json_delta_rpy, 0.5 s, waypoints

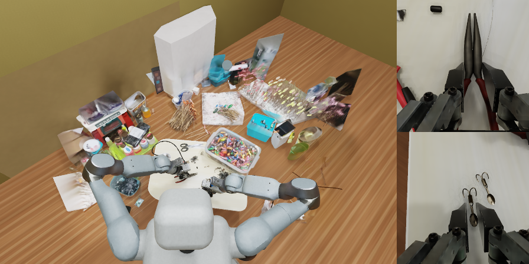R 354 -59 22, 13 59 -80, 98 -21 1, 12. L 468 16 14, 14 -47 -87, -96 -27 0, 20. Camera -122 -34 1370, 57 -1 -82, -2 -100 0

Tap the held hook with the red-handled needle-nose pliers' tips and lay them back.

{"right": {"position": {"x": -2.5, "y": -2.7, "z": -9.0}, "rotation": {"roll": -0.5, "pitch": 0.3, "yaw": -0.2}, "grip": 0.00}, "left": {"position": {"x": -0.2, "y": -2.9, "z": -0.4}, "rotation": {"roll": -0.4, "pitch": -0.2, "yaw": -0.2}, "grip": 0.00}}
